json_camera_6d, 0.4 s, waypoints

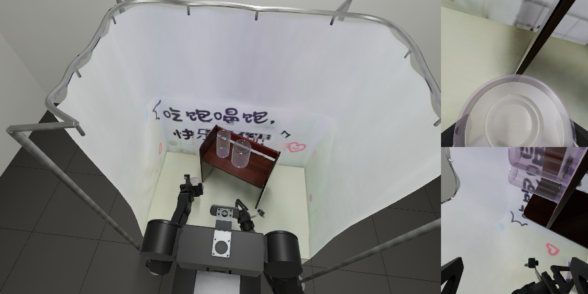R 88 281 1240, -36 -92 13, 11 10 99, 100. L -152 223 1443, 18 -28 94, 97 -10 -22, 80. Camera 1461, 2 -57 -82
{"right": {"position": [0.088, 0.281, 1.240], "rotation": [0.926, -0.372, -0.061, 0.105, 0.100, 0.989], "gripper": 0.100}, "left": {"position": [-0.152, 0.223, 1.443], "rotation": [-0.151, -0.954, -0.258, 0.971, -0.095, -0.218], "gripper": 0.080}}

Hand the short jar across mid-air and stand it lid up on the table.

{"right": {"position": [0.088, 0.280, 1.240], "rotation": [0.926, -0.372, -0.060, 0.105, 0.100, 0.989], "gripper": 0.100}, "left": {"position": [-0.169, 0.240, 1.487], "rotation": [-0.025, -0.979, -0.204, 1.000, -0.028, 0.012], "gripper": 0.066}}
